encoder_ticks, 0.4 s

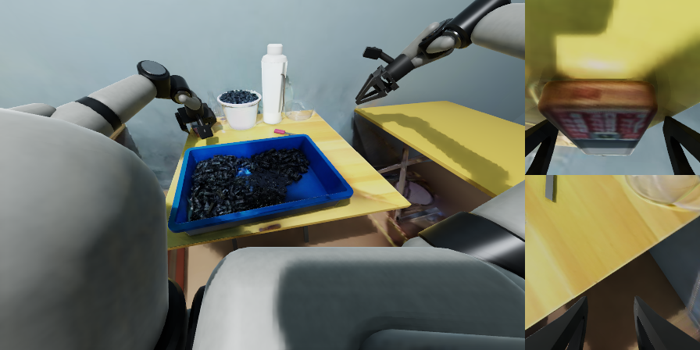R joints 34 146 61 -74 80 25 -80, 608 -276 628, 22 52 -82, 92 -40 0, 36. L joints -56 53 -32 -86 -49 -42 -75, 622 321 514, 40 24 -88, -53 85 -1, 83. Torso joints 80. Base. Camera 63 60 806, 70 0 -71, 0 -100 0
2436,3710,2743,1206,2962,2332,1138,36,1412,2646,1683,1067,1495,1573,1198,83,80,0,0,2048

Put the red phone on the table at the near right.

2436,3710,2743,1206,2962,2332,1138,38,1414,2647,1684,1065,1490,1573,1196,27,80,0,0,2048
